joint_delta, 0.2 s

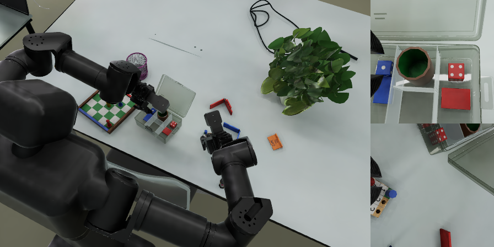R joints 149 -104 -130 -110 -53 32 23, 449 -282 43, 40 50 -77, 77 -64 -1, 11. L joints -86 12 -99 -101 29 77 -32, 473 -27 64, 30 -5 -95, -94 16 -30, 26. Camera -166 -492 1236, 46 23 -86, 44 -90 0

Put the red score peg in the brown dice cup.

R483517484471477526496491 L478523521470514524492499
